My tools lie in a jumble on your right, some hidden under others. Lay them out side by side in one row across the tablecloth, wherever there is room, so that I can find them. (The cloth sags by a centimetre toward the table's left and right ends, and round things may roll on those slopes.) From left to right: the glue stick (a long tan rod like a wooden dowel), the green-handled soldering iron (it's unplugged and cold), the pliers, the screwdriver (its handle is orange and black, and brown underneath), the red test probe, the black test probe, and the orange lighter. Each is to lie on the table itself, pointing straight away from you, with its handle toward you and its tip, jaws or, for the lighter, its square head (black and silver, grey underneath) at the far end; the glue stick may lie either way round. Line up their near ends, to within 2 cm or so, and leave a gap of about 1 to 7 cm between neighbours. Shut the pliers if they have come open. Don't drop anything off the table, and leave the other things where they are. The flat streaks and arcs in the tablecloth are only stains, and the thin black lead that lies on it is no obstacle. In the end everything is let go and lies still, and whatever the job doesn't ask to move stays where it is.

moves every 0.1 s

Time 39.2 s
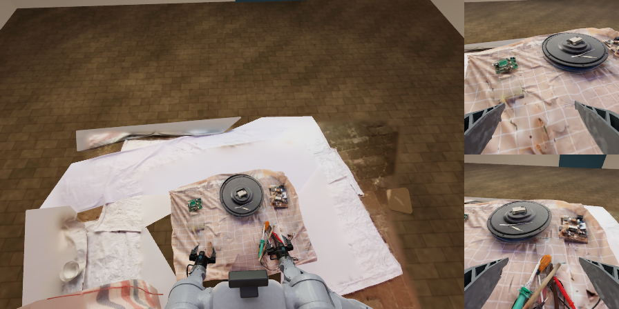C560 R555841313485555582598498519082e612754225 L457849302509562578599500488083e418757202

R505504503499502499500e498503500
R518516509495508498500e493510502
R534531517490516496500e485519506
R543542522486523495500e477528510
R541549520482527497500e470534516
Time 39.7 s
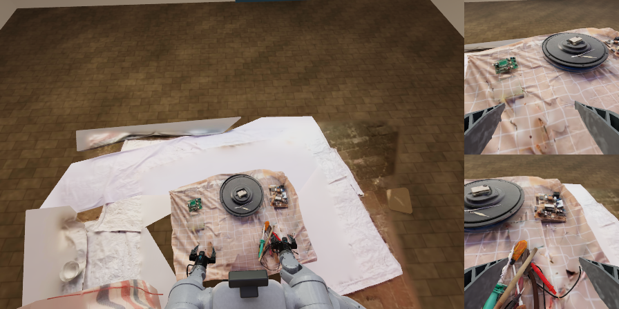C560 R569857318509570571600493494082e605762228 L457849302509562578599500488083e418757202

R530551515479528502500e464536521
R513549509477526506500e461535527
R491545504475523510500e458532532
R469537502475519514500e457527535
R454526504478514516500e459521535
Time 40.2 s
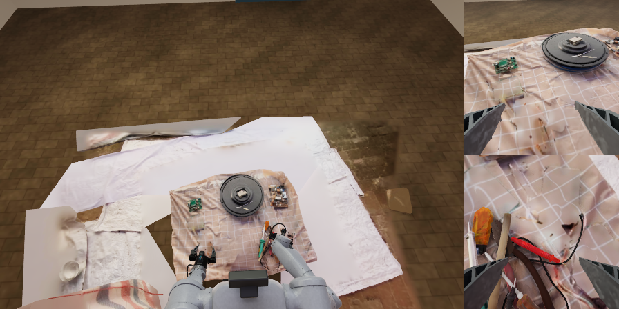C560 R571879317520594529592493460082e587777239 L457849302509562578599500488083e418757202

R449515504482509516500e465515531
R454507505487506514500e473509524
R470502505493503509500e483505515
R487500504498501503500e493502507
R497500501
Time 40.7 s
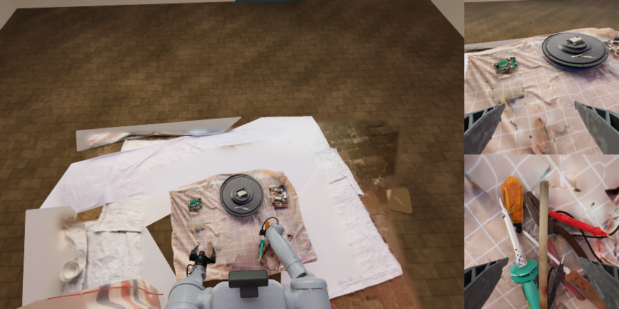C560 R553883317504600508588500453082e576781248 L457849302509562578599500488083e418757202

hold
hold
hold
R501500500499500500460
R500500500500500500460
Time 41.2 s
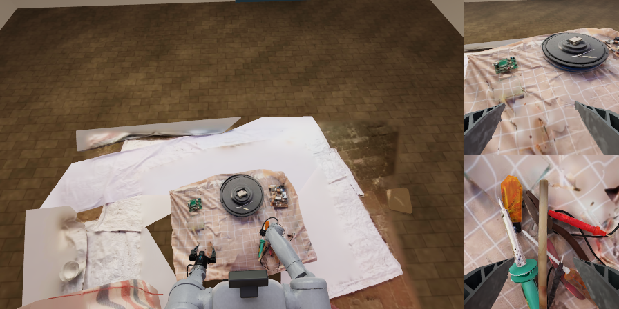C560 R553883317504600507588500453059e576781249 L457849302509562578599500488083e418757202

R500500500500500500466
R499500500500500500485
R500500499500500500494
hold
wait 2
R501506500
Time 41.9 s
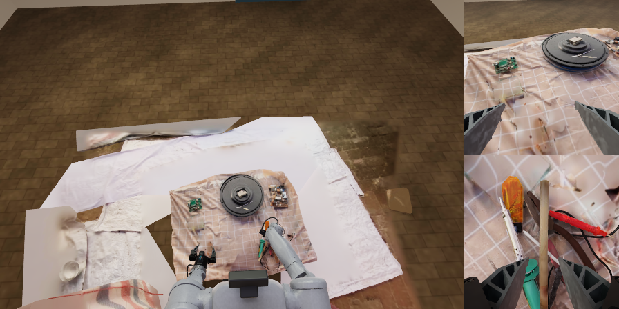C560 R553883317504600507588500453035e576781249 L457849302509562578599500488083e418757202

R501512501
R500514502
R499513504
R499511503
R499509503
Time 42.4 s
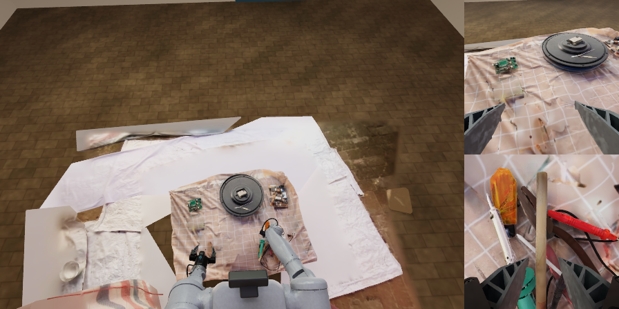C560 R554890317504600507588500453035e574781252 L457849302509562578599500488083e418757202

R499505502500500501466
R499501502500500501466
R499499502500500500480
R500499502500500500489
R500499502500500500489
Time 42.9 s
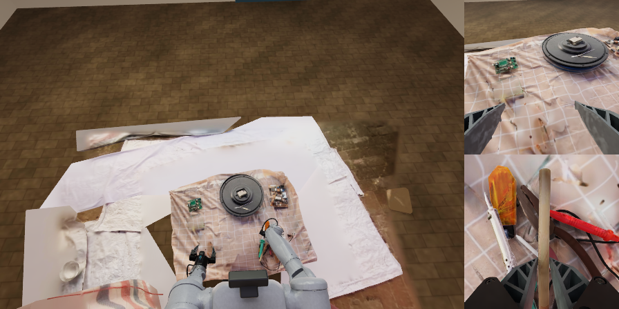C560 R554891318504600507588500453012e574781253 L457849302509562578599500488083e418757202

R499499502500500500489
R499491501
R499483501
R501477500
R502475499
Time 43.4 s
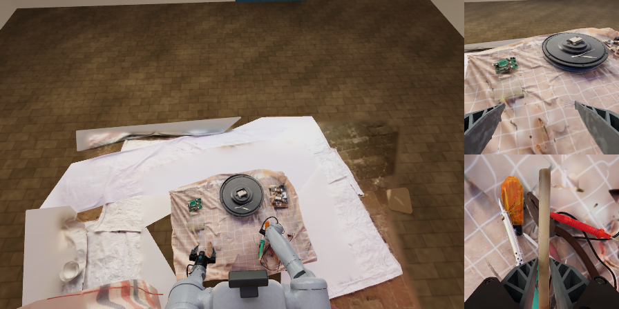C560 R553884318504600507588500453012e575781250 L457849302509562578599500488083e418757202

R502477499
R501479499
R502488498
R502496499
R502500498
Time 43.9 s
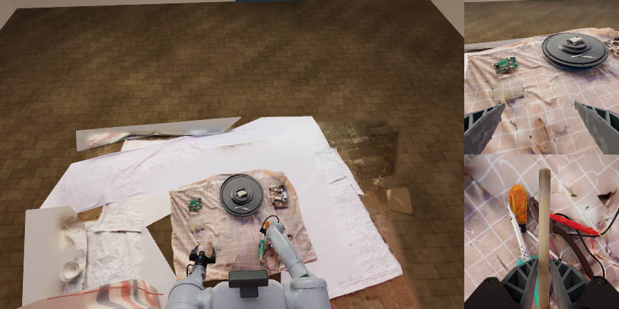C560 R553877318504600507588500453012e577781247 L457849302509562578599500488083e418757202

R502500499
R501500499
R501500499
R501500499
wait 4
R491504499500500502490e498501501
R468512498500497506490e492502506
R435520496501493510490e482504513
R409524494502490514490e473505519
R394524491502487515490e467504524
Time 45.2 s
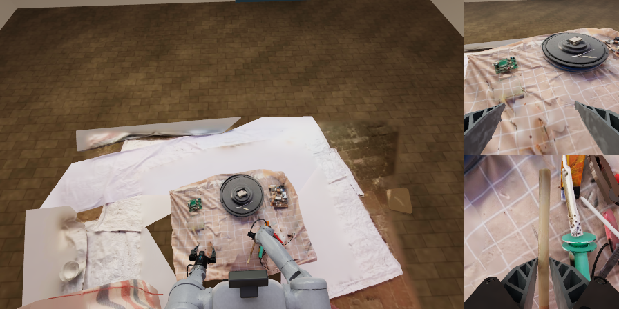C560 R532884315490599508591512460012e572782250 L457849302509562578599500488083e418757202

R392520489504484515490e463501528
R397513490506482514490e462499529
R411508491507482511490e463496528
R427504496509483509490e465493526
R444500500509484507490e470492522
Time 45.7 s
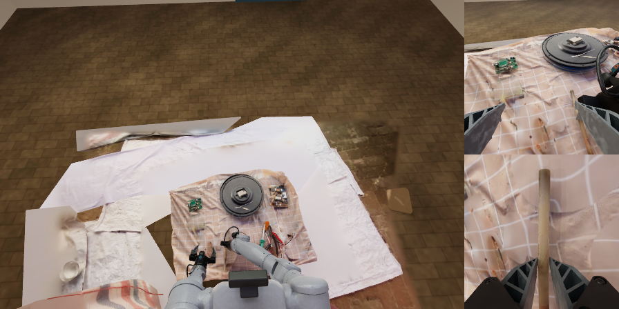C560 R483892307463592510592538491012e553781263 L457849302509562578599500488083e418757202

R462499503508487504490e477493517
R478498505506492502490e485495511
R491498504503497501490e494498505
R497499503
R499499502
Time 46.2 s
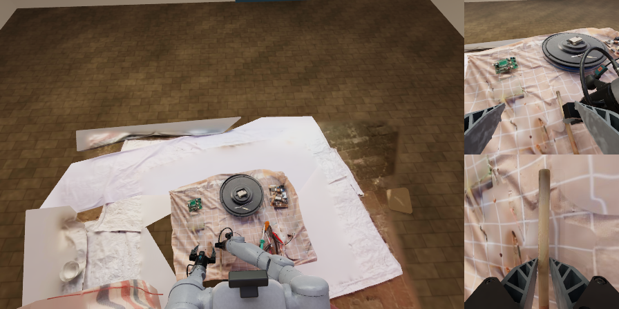C560 R475892308459591512591541502012e547779267 L457849302509562578599500488083e418757202

R499499502
R498499502
hold
R499499501
hold
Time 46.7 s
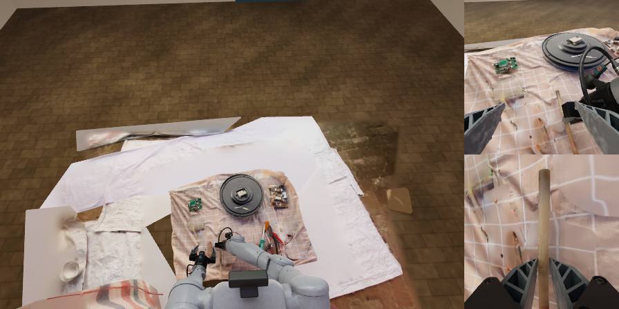C560 R475891308459590512591541502012e547779267 L457849302509562578599500488083e418757202

hold
hold
hold
R500501500
R500502500
R499504500
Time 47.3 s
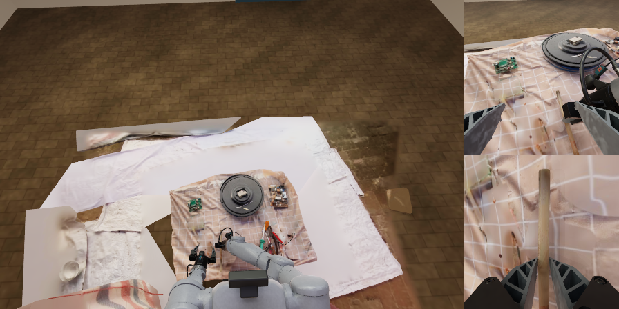C560 R475892308459590512591541502012e547779267 L457849302509562578599500488083e418757202

R498505501
R499505501
R498504501
R498502500500500500514
R498500500500500500512
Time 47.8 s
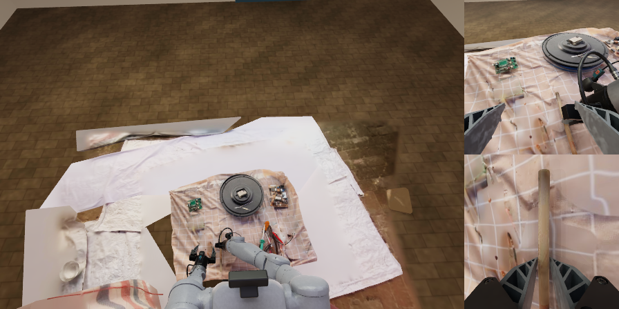C560 R475894308459590512591541502018e543778268 L457849302509562578599500488083e418757202

R499499500500499500509
hold
hold
hold
R503493499
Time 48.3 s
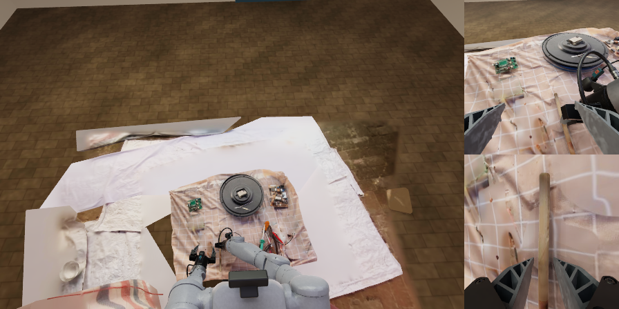C560 R475893308459591512591541503023e544778268 L457849302509562578599500488083e418757202

R505486498
R505483497500501501524
R505483497500501500524
R503490498499500500514
R501497498
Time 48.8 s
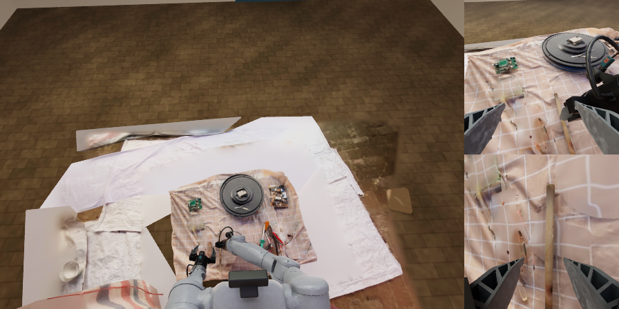C560 R476886308459590512591541503046e554780265 L457849302509562578599500488083e418757202

R501501499
hold
hold
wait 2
R508501499499502499500e505501497
R530505498497505495500e516502493
